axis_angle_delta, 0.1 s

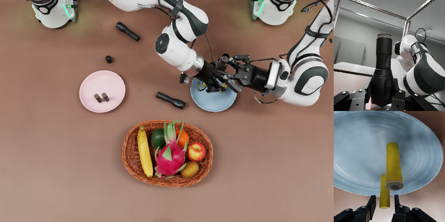R 399 251 64, 12 69 -71, -99 17 0, 36. L 426 201 274, -24 -94 26, -94 29 18, 38. Camera 856 33 1050, -33 -2 -94, 0 100 -2

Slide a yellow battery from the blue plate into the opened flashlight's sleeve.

right position: 0.0 0.0 0.0; rotation: 0.27 0.87 -0.41 0.1; gripper: 3.2
left position: 0.0 0.0 0.0; rotation: 0.69 0.66 -0.31 0.1; gripper: 0.0
